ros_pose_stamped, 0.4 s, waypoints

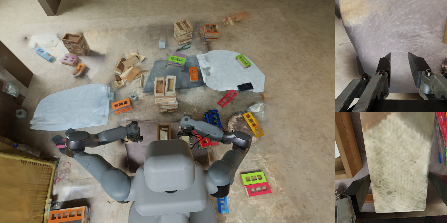R 409 -141 200, -1 1 -100, -12 -99 -1, 83. L 410 227 198, 8 0 -100, -5 -100 0, 26. Camera -101 2 1587, 49 -2 -87, -7 -100 -2
right_pose: {position: {x: 0.4094, y: -0.1408, z: 0.2003}, orientation: {x: -0.998, y: 0.060, z: 0.003, w: 0.003}}
right_gripper: {position: 0.0834}
left_pose: {position: {x: 0.4098, y: 0.2271, z: 0.1984}, orientation: {x: -0.999, y: 0.025, z: -0.040, w: 0.000}}
left_gripper: {position: 0.0259}

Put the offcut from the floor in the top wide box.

right_pose: {position: {x: 0.4386, y: -0.0979, z: 0.2087}, orientation: {x: -1.000, y: 0.027, z: 0.000, w: 0.001}}
right_gripper: {position: 0.0422}
left_pose: {position: {x: 0.4105, y: 0.2266, z: 0.1990}, orientation: {x: -0.999, y: 0.026, z: -0.040, w: 0.001}}
left_gripper: {position: 0.0255}
